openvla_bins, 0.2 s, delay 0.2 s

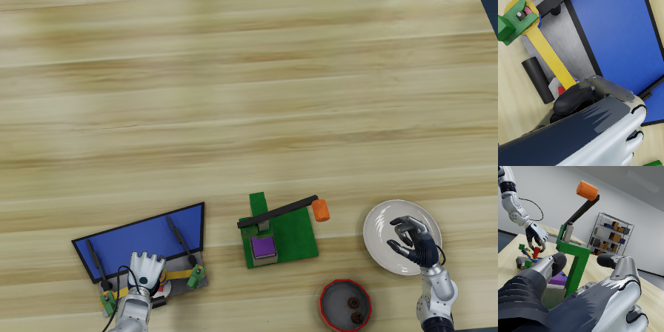R 289 135 824, -96 -22 -17, 21 -97 10, 29, tips 12 74 136, 13 115 135, -1 78 86, -15 79 84, -29 84 78. L -214 240 921, -12 33 94, 13 -93 34, 25, tips -5 81 132, -8 119 132, 4 82 83, 18 84 81, 32 88 73. Camera 1030, -2 -43 -90

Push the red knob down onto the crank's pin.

128 128 128 128 128 128 82 128 128 128 128 128 128 128 128 128 128 128 128 128 128 128 125 130 127 128 128 128 0 128 128 128 128 128 128 128 128 128 128 128 128 128 128 128
